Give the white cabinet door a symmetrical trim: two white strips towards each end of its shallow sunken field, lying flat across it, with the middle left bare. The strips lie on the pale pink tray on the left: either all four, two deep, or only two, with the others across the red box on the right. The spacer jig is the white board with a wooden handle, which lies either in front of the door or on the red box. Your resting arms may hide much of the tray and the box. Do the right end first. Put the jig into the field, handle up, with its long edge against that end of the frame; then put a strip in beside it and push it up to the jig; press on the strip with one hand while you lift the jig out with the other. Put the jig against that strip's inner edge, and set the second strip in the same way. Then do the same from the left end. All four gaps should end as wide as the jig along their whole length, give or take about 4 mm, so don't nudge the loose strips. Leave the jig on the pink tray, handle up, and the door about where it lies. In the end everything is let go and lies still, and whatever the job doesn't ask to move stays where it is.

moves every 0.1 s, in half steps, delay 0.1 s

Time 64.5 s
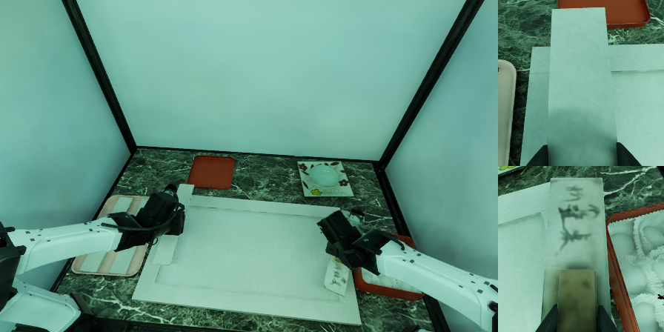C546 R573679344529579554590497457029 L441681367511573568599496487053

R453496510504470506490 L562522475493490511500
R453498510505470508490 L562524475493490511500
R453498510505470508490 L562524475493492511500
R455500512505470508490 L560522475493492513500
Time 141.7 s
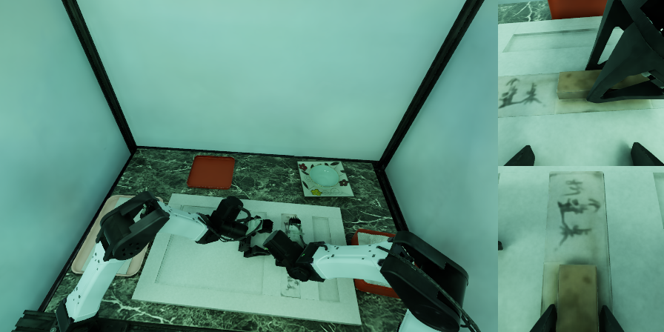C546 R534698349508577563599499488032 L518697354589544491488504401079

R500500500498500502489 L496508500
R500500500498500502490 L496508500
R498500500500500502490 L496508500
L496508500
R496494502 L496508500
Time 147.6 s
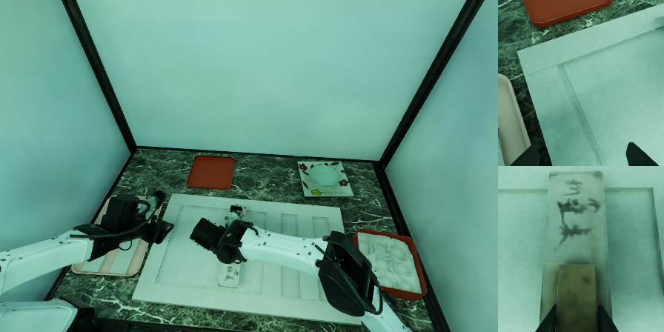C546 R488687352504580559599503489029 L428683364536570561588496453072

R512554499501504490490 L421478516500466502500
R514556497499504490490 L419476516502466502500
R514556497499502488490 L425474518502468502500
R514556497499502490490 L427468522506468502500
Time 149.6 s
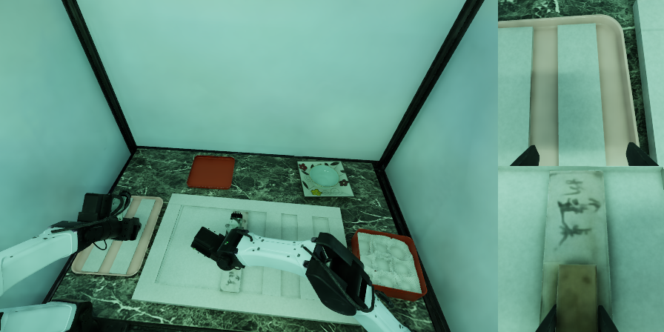C546 R489697352508580560599499488029 L399688363505581558600501490072

L498456530518496497500
L500466522514498497500
L501476514512498499500
L501484510508500499500
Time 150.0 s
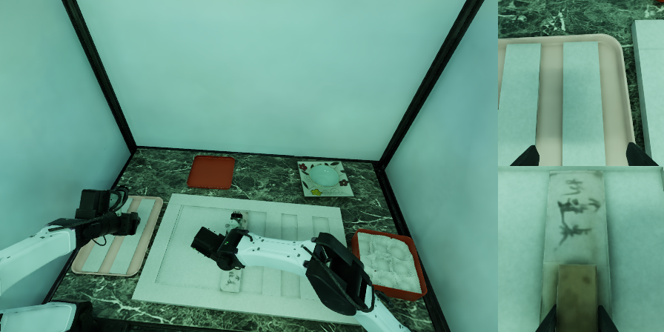C546 R489697352508580560599499488029 L399684366505578562600500492072

L500492506
L500498504
hold
hold
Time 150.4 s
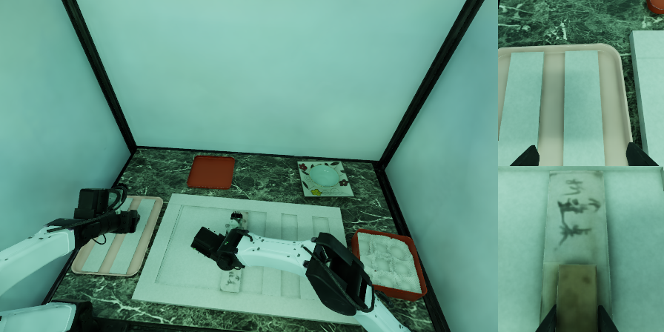C546 R489697352508580560599499488029 L399682368505576564600500492072

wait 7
R502498504
R503498508
R503500512
R503500514
R505500518
R506500520
R503506518
R501512512
R501514512
R501516512504500502490
R501518510
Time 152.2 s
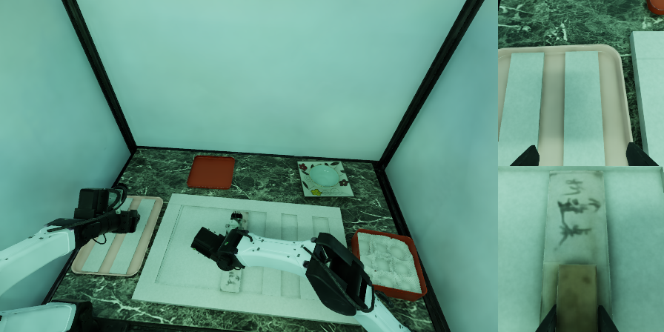C546 R489697352508579560599499488029 L399682368505576564600500492072

R501514510506500502490
R501508508
R501508508
R501508508
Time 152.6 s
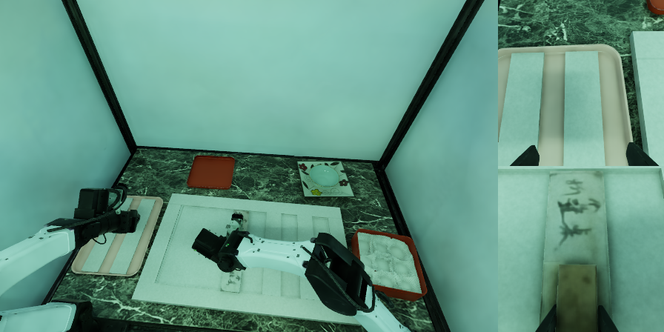C546 R490698352509578562599499487029 L399682368505576564600500492072

R501508508
R501506508
R501506508
R501506508
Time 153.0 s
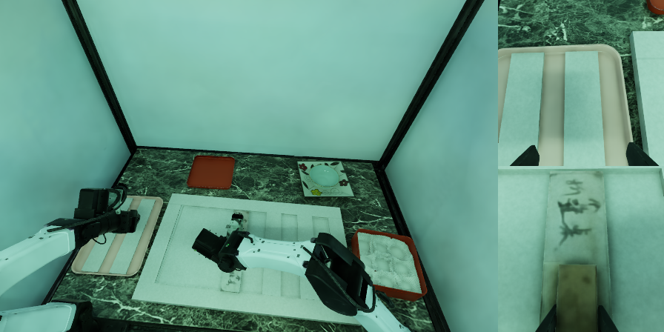C546 R490698352508578562599500488029 L399682368505576564600500492072

R501506508
R500506506
R500506504
R498506502
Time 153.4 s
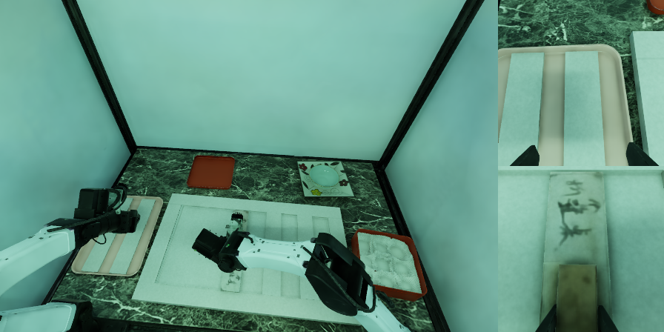C546 R489698353508578563599500488029 L399682368505576564600500492072

R500506500
R500506500
R500506500
R500506500
R500506500
R500506500
R500506500
R500504500
R500504500
R500504500500500498528
R500504500500500498528
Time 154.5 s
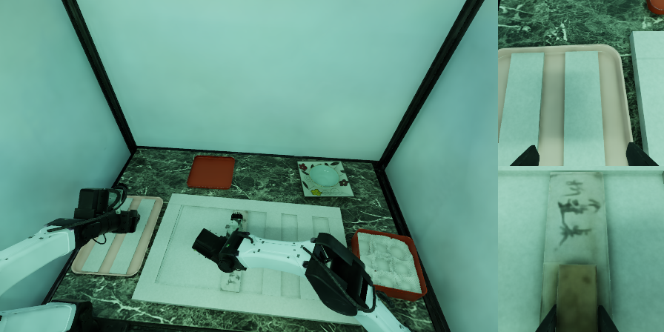C546 R489698353507577563599500488032 L399682368505576564600500492072

R502504500500500498522
R504502496
R502498494
R502498494
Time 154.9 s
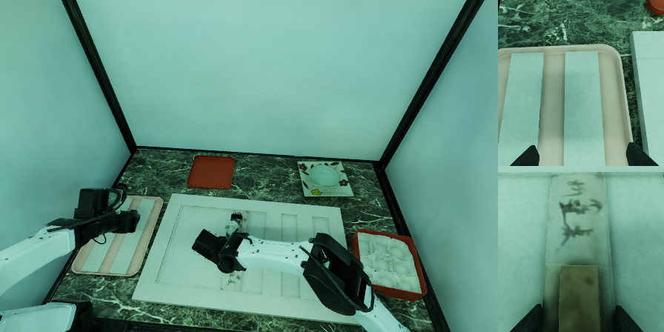C546 R489698353508576564599500488056 L399682368505576564600500492072

R502490496498500500500
R500482496498500502500
R498466498500500506500
R496452498503500508500
R496432500503500508500
R496414500503500508500
R498402502505490510524
R498394504507482513524
R498400506511466517515
R499418510513454519500
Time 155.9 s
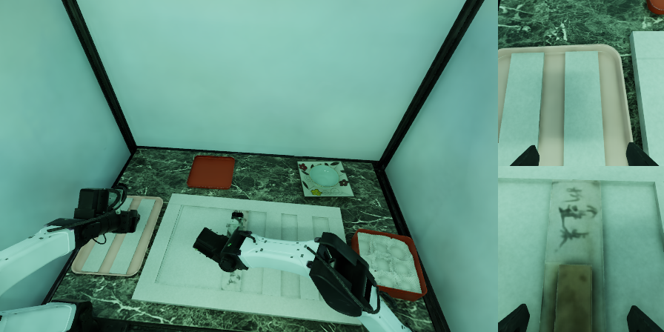C546 R491694352507577564600498492080 L399682368505576564600500492072

R493438515516446521500
R483446519518442523500
R471442520520438525500
R465436521522436526500
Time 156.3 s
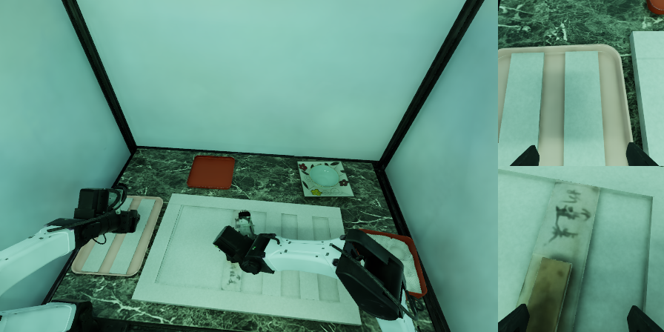C546 R497693352492576564599500512080 L399682368505576564600500492072

R461428521524436528500
R463426519524434530500
R463426517524434530500
R465428515524432530500
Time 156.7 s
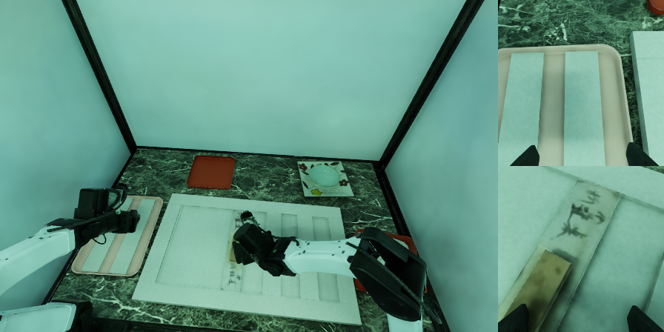C546 R499695353472574561593504537080 L399682368505576564600500492072

R465426513526432530500
R467426511526432530500
R468428506528432528500
R468428504528430528500
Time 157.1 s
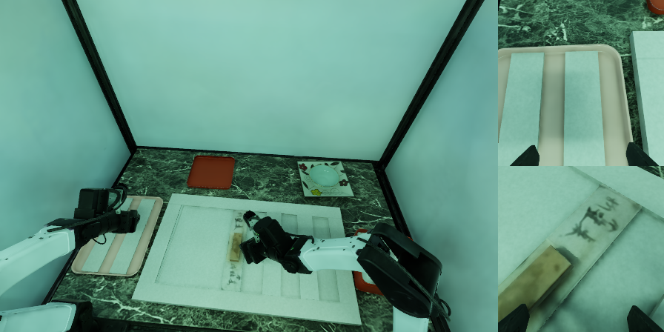C546 R501695355453570554580508560080 L399682368505576564600500492072

R468428502528430528500
R470428500530428528500
R472434498530428528500
R475444492528428526500
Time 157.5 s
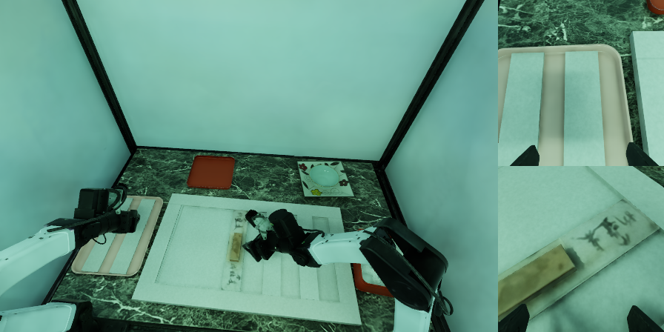C546 R502694356436564542561509578080 L399682368505576564600500492072

R477456490526428524500
R479468486526428522500
R477474486524426522500
R473466490526426524500
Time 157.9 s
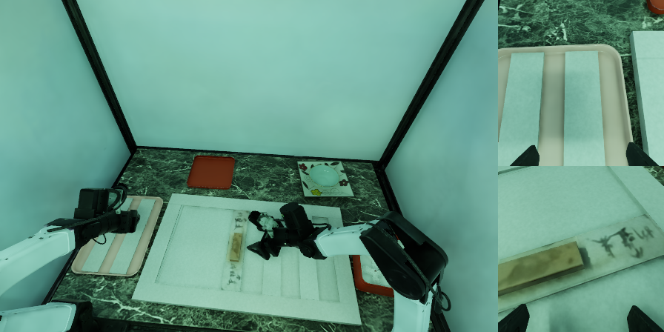C546 R503695356423559526538508592080 L399682368505576564600500492072

R469470494524442524500
R473480490520458521500
R475492486513472515500
R475488492511480515500
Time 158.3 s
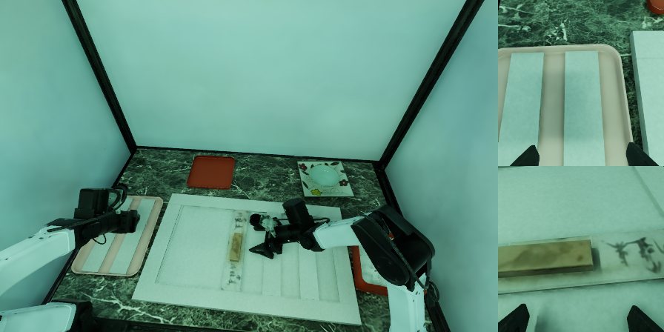C546 R503698356417554513518505598080 L399682368505576564600500492072

R476480498513484517500
R478482500511486515500
R480488500509488513500
R482486497507488512500
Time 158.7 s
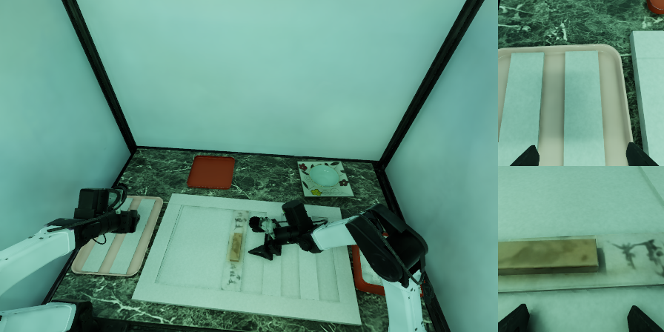C546 R501699356415551512515502599080 L399682368505576564600500492072

R484492495505490510500
R486498495503490508500
R485496493500490506500
R487496493500492506500
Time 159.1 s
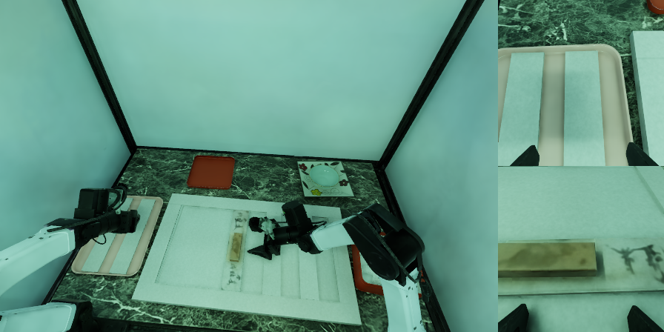C546 R501699356414549512514500599080 L399682368505576564600500492072

R489496493500492504500
R489496493500492504500
R489496493500494504500
R489496493498494504500
R492496495500494504500
R492496495
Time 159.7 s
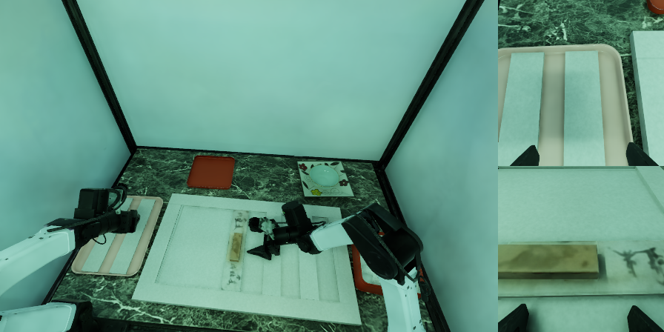C546 R500699356413548511513500599080 L399682368505576564600500492072

R494498494
R496496496
R496498496
R498498496
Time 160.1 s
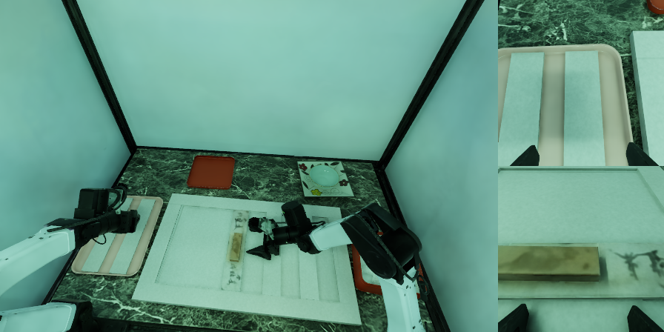C546 R500699356412547510511500599080 L399682368505576564600500492072

R498498496
R498498496
R498498496
R498498496
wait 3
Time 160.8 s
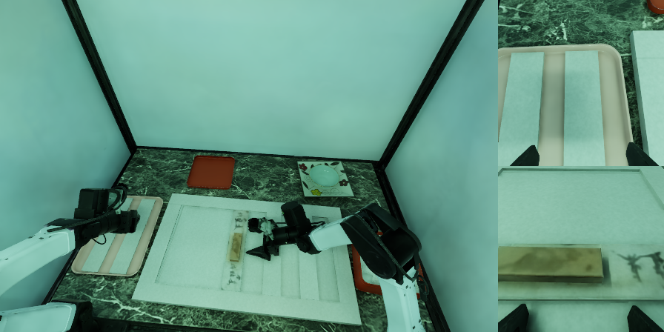C546 R499699356412547509511500599080 L399682368505577564600500492072

hold
R502510498496500498500 L500510500
R504522496494500496500 L502520500
R504522496494500496500 L502530502
R504522496494500496500 L505528508
R498522498498500496500 L505522514508500499500
R492522501500500498500 L507516517510500499500
